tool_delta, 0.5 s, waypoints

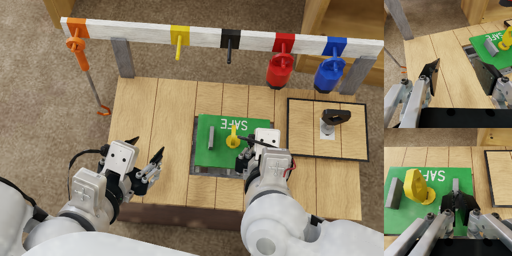R 126 897 354, 4 69 72, 100 3 -8, 8. L -79 842 324, 35 57 74, 90 0 -43, 51. Camera 1184, 0 92 39, 100 0 0

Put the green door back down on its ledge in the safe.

R481501524504507505492 L501498501501500499501
